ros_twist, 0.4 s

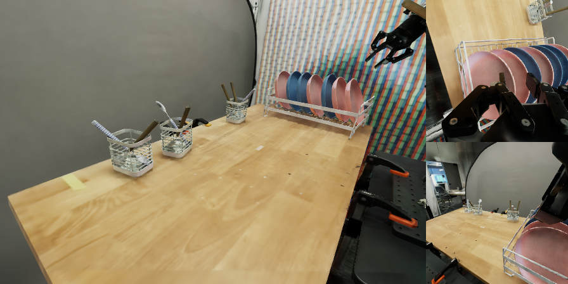R 322 -400 288, 53 26 -80, 85 -21 49, 36. Camera 230 630 319, 59 -69 -42, -75 -66 3

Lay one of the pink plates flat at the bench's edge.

twist: {linear: {x: -0.003, y: -0.118, z: -0.056}, angular: {x: 0.10, y: -0.06, z: -0.35}}
gripper: {position: 0.036}
